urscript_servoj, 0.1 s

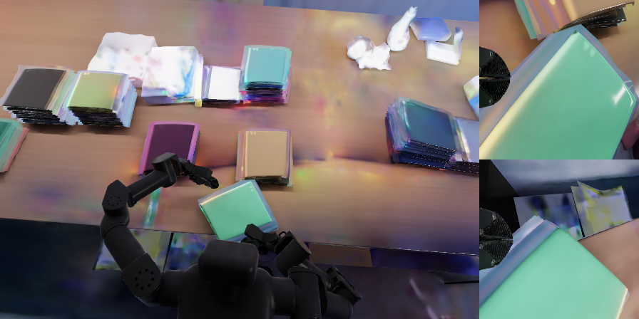R joints 4 -43 32 -160 -3 84 41, 201 -47 97, 8 58 -81, 94 -30 -12, 0. L joints -81 47 -101 -82 28 -3 -54, 481 115 99, -7 -58 -81, -93 32 -16, 0. Camera 17 -22 1331, 45 2 -89, 7 -100 1
servoj([0.0781, -0.7426, 0.5611, -2.7898, -0.0561, 1.4740, 0.7185]) # right
rq_move(255) # right
servoj([-1.4102, 0.8270, -1.7624, -1.4360, 0.4936, -0.0520, -0.9468]) # left
rq_move(255) # left

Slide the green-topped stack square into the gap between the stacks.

servoj([-1.4058, 0.8247, -1.7632, -1.4361, 0.4920, -0.0538, -0.9444]) # left
